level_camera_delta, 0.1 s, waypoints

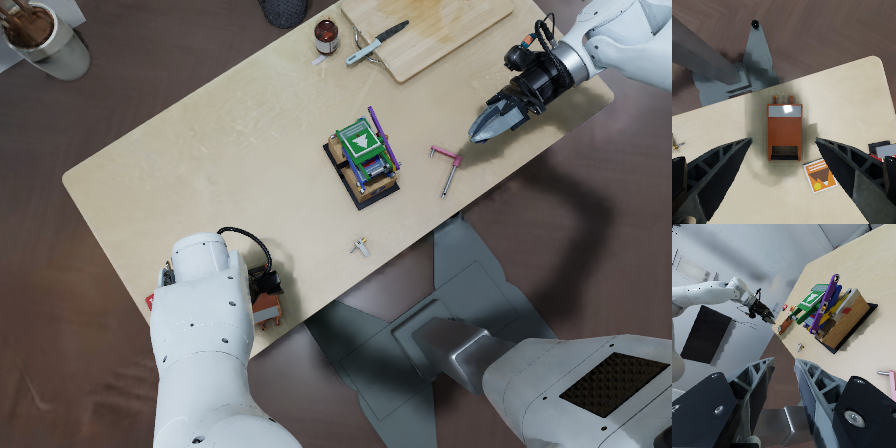R 250 672 271, -75 41 -51, 2 79 61, 23. L -165 809 -13, 7 99 -15, -95 2 -31, 78. Camera 903, 0 99 17, 100 0 0

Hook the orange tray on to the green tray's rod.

R500500500500500500499 L500508497499500500501
